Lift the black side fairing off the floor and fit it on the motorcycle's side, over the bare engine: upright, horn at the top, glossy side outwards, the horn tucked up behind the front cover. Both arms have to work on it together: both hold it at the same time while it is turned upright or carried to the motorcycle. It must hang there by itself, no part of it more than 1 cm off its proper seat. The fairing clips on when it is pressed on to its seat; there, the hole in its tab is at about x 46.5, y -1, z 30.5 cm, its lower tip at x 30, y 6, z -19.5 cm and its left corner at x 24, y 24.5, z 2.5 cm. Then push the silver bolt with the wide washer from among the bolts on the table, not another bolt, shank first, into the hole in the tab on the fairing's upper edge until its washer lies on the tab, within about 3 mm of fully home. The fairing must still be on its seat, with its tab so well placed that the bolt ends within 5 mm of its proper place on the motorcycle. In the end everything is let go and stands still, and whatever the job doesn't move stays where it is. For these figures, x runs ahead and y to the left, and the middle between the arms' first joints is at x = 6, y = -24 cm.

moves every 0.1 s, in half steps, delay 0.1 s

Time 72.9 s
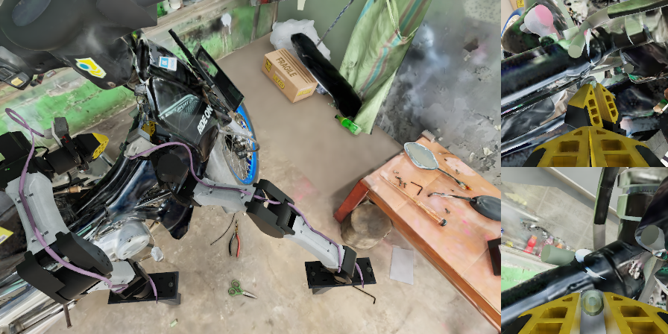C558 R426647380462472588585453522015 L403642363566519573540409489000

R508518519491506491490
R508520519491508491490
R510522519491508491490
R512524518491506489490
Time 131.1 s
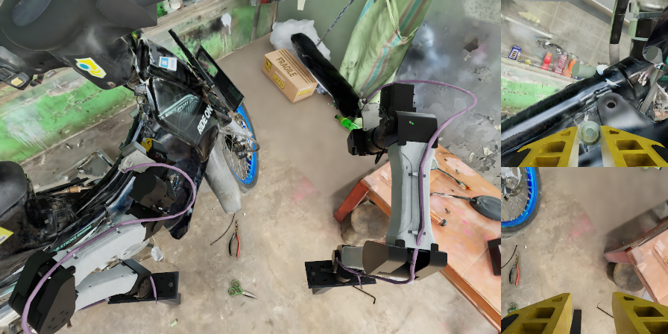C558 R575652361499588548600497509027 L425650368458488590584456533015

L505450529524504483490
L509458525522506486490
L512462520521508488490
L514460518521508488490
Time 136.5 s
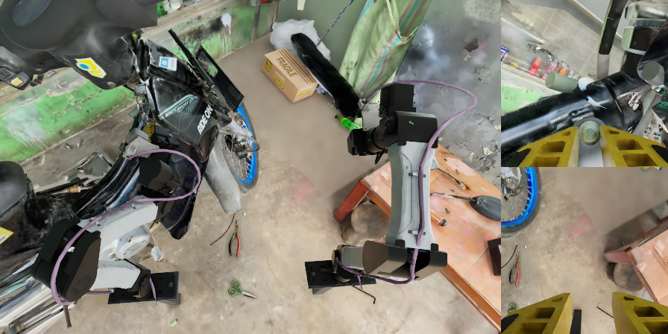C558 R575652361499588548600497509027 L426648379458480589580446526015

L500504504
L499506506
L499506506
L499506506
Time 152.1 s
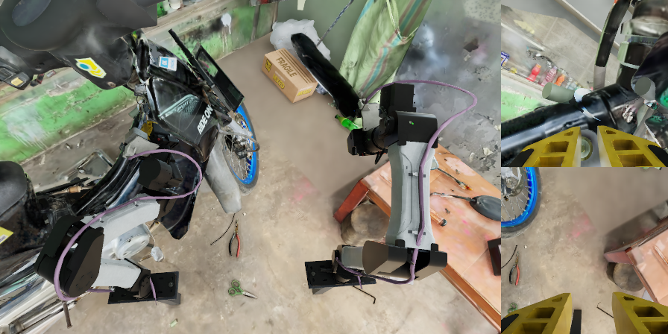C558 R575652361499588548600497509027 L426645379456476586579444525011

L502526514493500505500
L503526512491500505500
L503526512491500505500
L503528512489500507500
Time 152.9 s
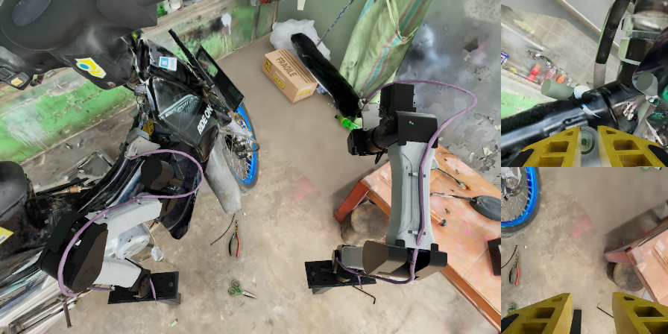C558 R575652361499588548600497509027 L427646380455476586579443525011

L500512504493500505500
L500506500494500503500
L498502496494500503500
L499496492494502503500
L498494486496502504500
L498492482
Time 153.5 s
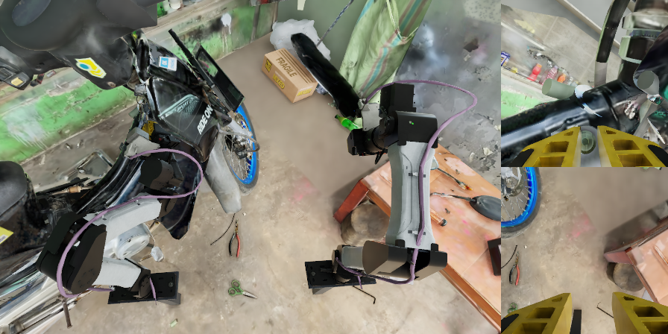C558 R575652361499588548600497509027 L426646380456477587579445526011

L498488468500502500509
L495484455502502498509
L488480430506500497506
L484476412509500495500
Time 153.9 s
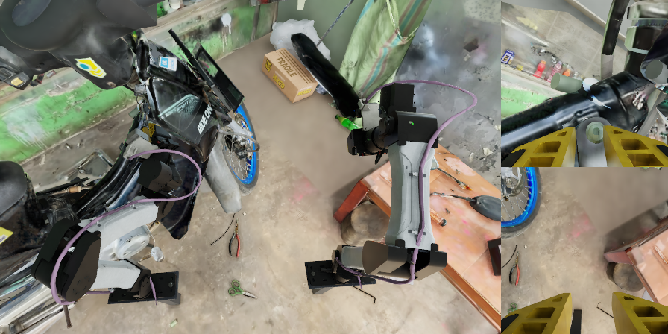C558 R575652361499588548600497509027 L426648378456481588581449529019

L450470444503496506500
L415462486496492516500
L388460527483498526500
L390462548472510531500
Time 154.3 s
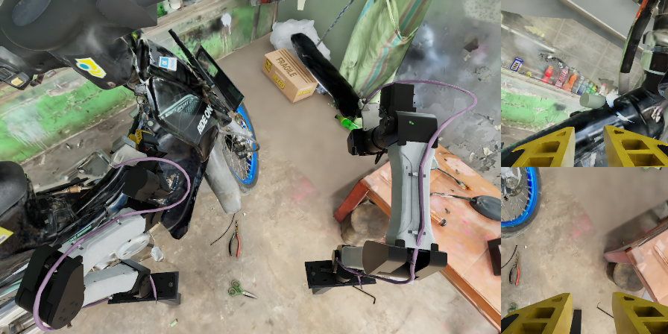C558 R575652361499588548600497509027 L415646372453481586582454534020

L417472559461536524500
L442494564448558516500
L484528549440576499500
L516554534436586482500
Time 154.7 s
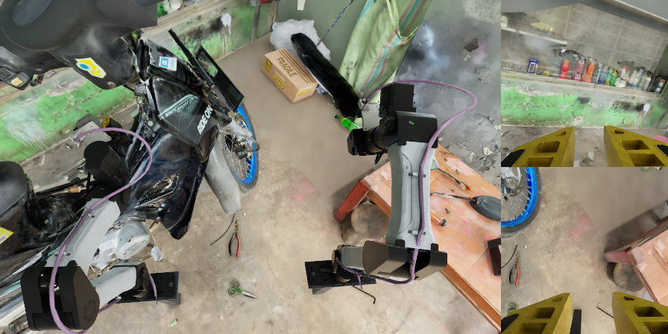C558 R575652361499588548600497509027 L393642381460496591588472538020

L550570506438592465500
L560566483441590451500
L570540454453584436500
L576512438462578427500
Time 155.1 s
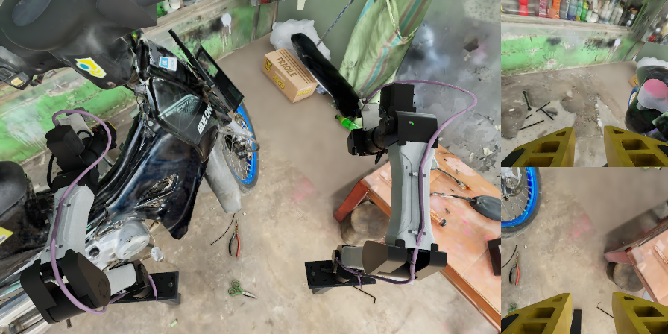C558 R575652361499588548600497509027 L391653383497532595593465515020

L577480424473570418500
L574456418480564413500
L568434419490554414500
L559420424496546417500
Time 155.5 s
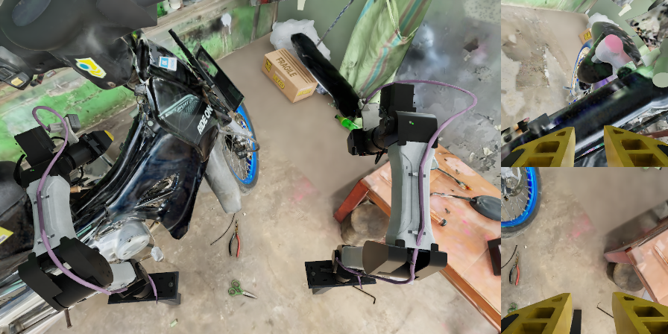C558 R575652361499588548600497509027 L396654373538541583573432499020

L550422437502536432500
L540426450505528444500
L532444467506520464500
L524458481508514481500
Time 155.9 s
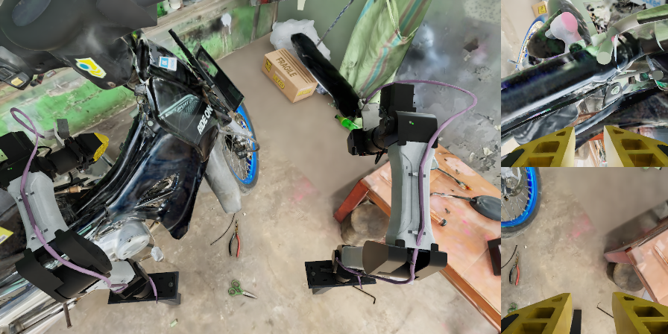C558 R575652361499588548600497509027 L401646365561527575546411494020

L520468488511510491500
L513472493512506499500
L509474495512504501500
L506476497512504503500
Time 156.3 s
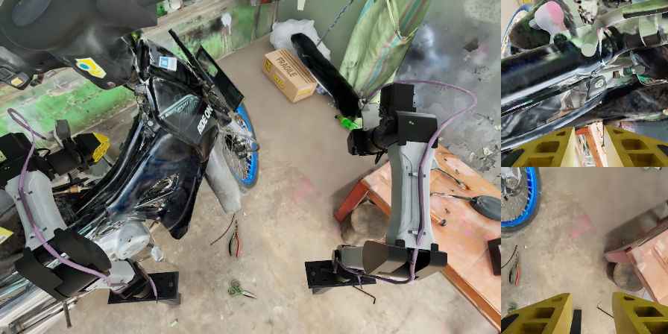C558 R575652361499588548600497509027 L402644363565522573538408493020

L506478497510502503500
L504480498509502505500
L504484498507500505500
L504486498505500505500
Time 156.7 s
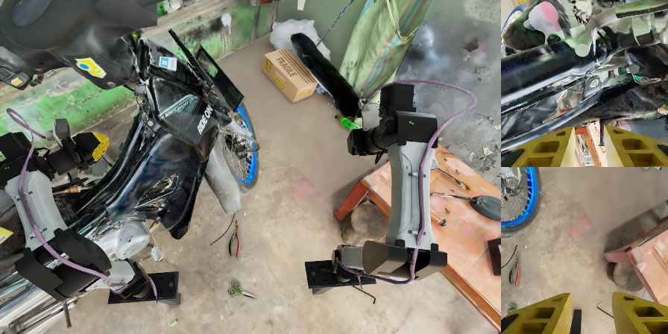C558 R575652361499588548600497509027 L403643363566520572538408491020

L502492498
hold
hold
hold
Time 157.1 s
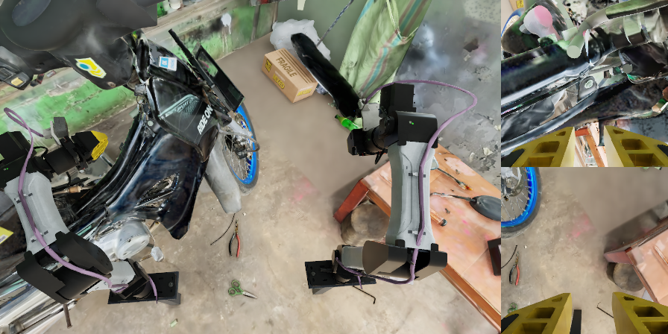C558 R575652361499588548600497509027 L403641363566519573540409488020

hold
hold
hold
hold
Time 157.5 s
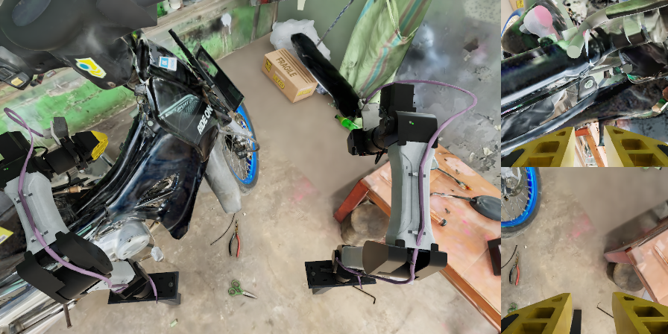C558 R575652361499588548600497509027 L403641363566519573540409488020

hold
hold
hold
hold
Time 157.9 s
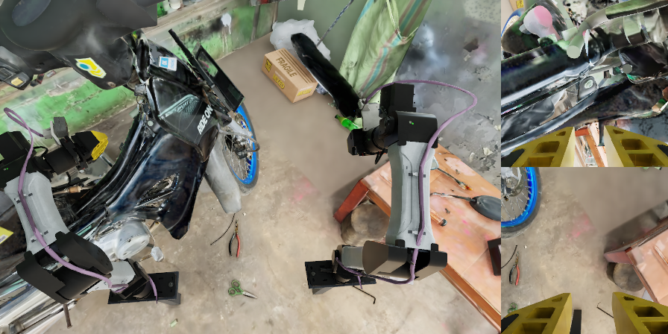C558 R575652361499588548600497509027 L403641363566519573540409488020

hold
hold
hold
hold
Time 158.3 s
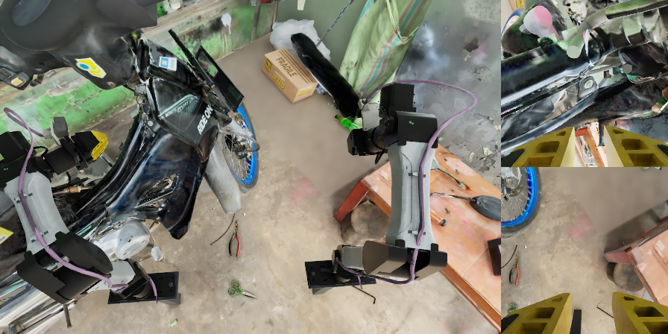C558 R575652361499588548600497509027 L403641363566519573540409488020

done
